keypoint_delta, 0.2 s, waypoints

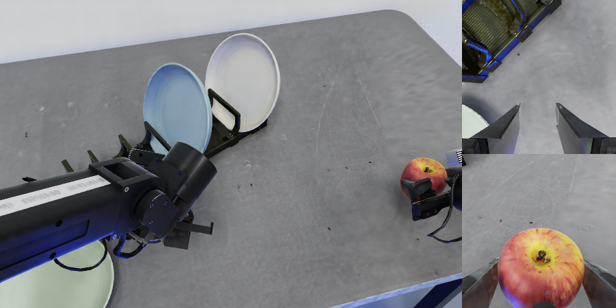R 329 542 403, -28 58 76, 94 1 34, 70. L -127 547 316, -21 87 44, 97 26 -4, 32. Camera 617, 0 76 65, 100 0 0

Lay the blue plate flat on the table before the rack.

R500500500512500504488500496 L508499530575445561566457583
